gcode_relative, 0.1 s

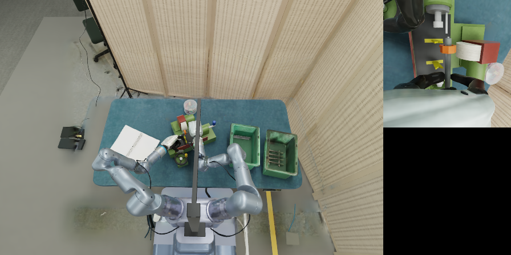R 499 33 191, 31 14 -94, 85 40 34, 9, tips 1 107 99, -20 121 130, -26 79 87, -42 75 79, -59 69 78. L 374 83 198, -12 -78 -61, 96 -24 12, 42, tips 3 87 123, 21 125 146, 30 69 105, 44 68 91, 58 62 77. Camera -152 -7 1407, 48 3 -88, 3 -100 -2

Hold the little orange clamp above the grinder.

T1 G91 G1 X-2.0 Y-9.4 Z4.7 A0.1 B-0.1 C-0.7 S0.0
T2 G91 G1 X5.6 Y-8.6 Z2.8 A-3.1 B0.9 C1.7 S40.5
